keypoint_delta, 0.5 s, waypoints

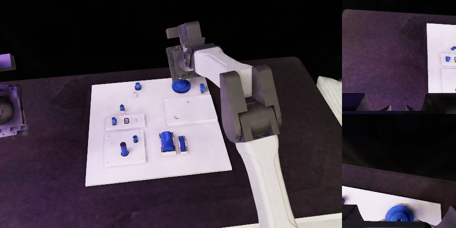R 28 675 785, -21 66 72, 96 0 28, 46. L -340 539 444, -14 77 62, 98 0 21, 25. Camera 731, -1 73 68, 100 1 0

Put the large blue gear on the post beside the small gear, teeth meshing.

R497520503506505496497505494 L500500500505500501496500499
